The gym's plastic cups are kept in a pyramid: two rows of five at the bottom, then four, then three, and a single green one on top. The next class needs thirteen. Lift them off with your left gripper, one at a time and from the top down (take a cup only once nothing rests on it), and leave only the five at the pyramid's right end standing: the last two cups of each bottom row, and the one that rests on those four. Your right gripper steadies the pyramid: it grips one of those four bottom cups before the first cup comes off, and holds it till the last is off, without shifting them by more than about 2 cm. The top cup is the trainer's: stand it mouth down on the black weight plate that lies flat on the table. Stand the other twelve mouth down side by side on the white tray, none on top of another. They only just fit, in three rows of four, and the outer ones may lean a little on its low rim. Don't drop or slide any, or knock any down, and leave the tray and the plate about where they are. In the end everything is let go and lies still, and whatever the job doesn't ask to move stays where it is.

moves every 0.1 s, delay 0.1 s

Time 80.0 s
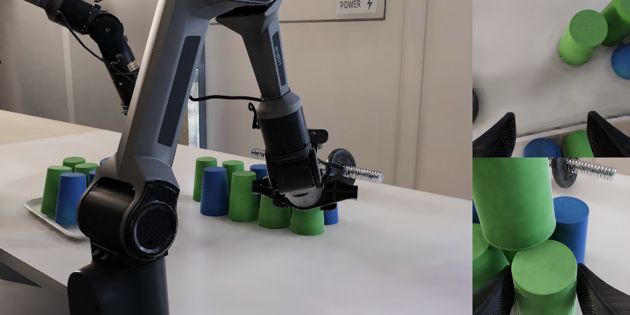C513 R528566474520545587597502476049 L465546516534592520547501412057

L556503502499504500500
L537507501
L523509501
L510505500
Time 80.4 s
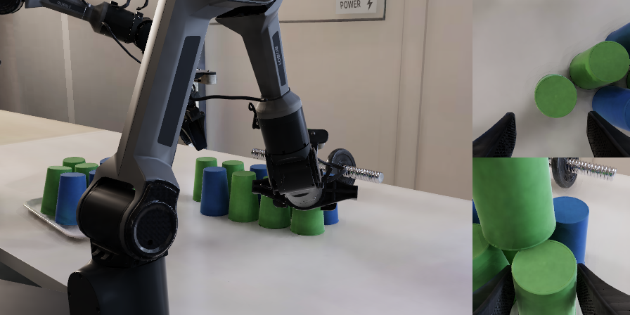C513 R528566474520545587597502476049 L480550516535592518543501410057

L504499500
L503494499
L503492499
L503493499
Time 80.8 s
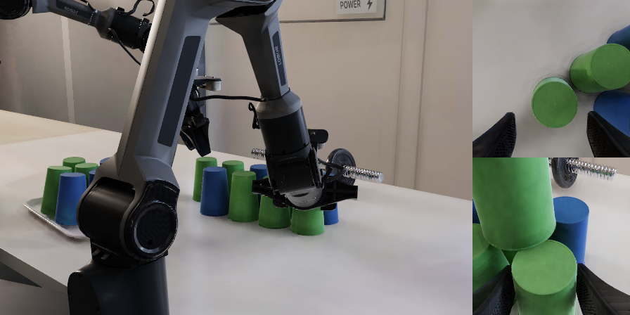C513 R528566474520545587597502476049 L480552516534592518543501410057

L502494499
L501495499
L500497499
L500498499
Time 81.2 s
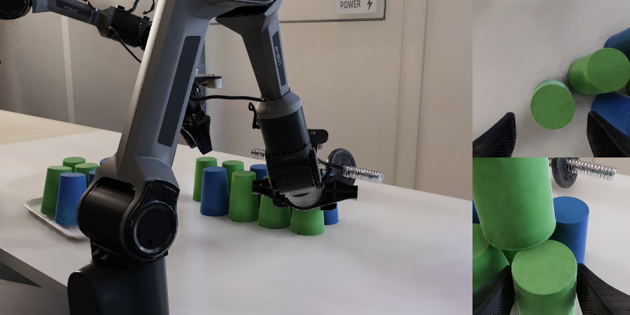C513 R528566474520545587597502476049 L481551516535592517544501410057

L500498500
L500498500
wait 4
L503506501
L506514502
L509524504
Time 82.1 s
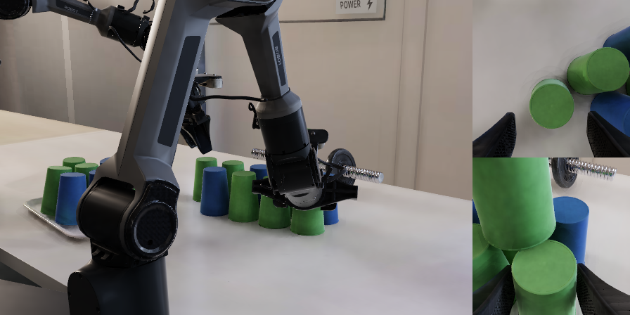C513 R528566474520545587597502476049 L481551516534592517544500410057

L511531505
L511529504
L509523503
L506514502
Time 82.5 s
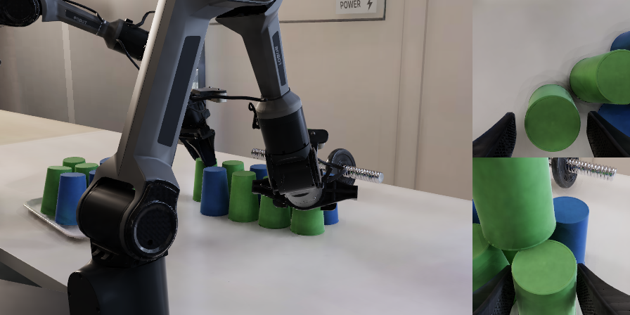C513 R528566474520545587597502476049 L483559517534593517543500410057

L504508501
L504505501500500499495
L503505501500500499495
L503505501500500499492
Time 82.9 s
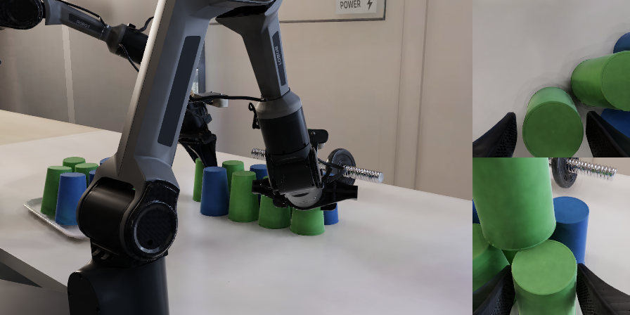C513 R528566474520545587597502476049 L484560517534593517543500410054

L503505501500500499492
L502504500500500499492
L501503500500500500492
L499492500500500500495
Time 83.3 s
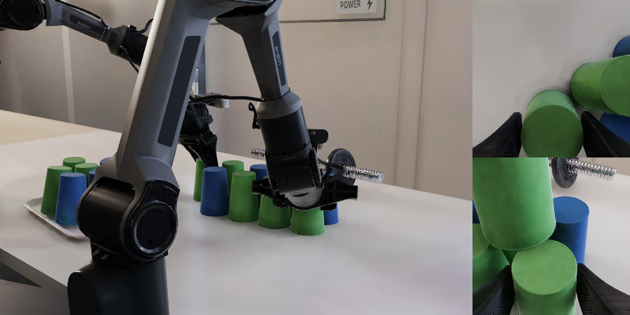C513 R528566474520545587597502476049 L485561517535592517543500410046

L498481499500500501495
L487458500500500500506
L477437501501500499500
L456430505502499497500
